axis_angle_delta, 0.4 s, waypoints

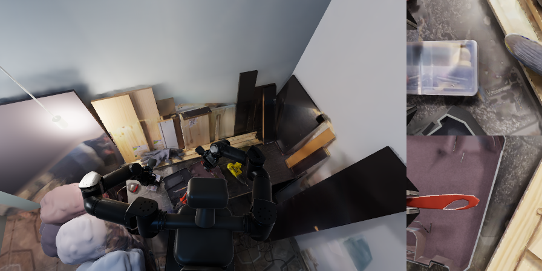R 399 -33 55, 0 0 -100, 69 -72 0, 14. L 277 356 43, 0 0 -100, -15 -99 0, 85. Camera -95 18 1393, 50 0 -87, 3 -100 2

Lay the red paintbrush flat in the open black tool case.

right position: 0.1 0.1 0.2; rotation: 0.09 -0.80 0.60 0.4; gripper: 0.0
left position: -0.2 -0.1 -0.1; rotation: -0.01 0.99 -0.11 0.2; gripper: 8.6
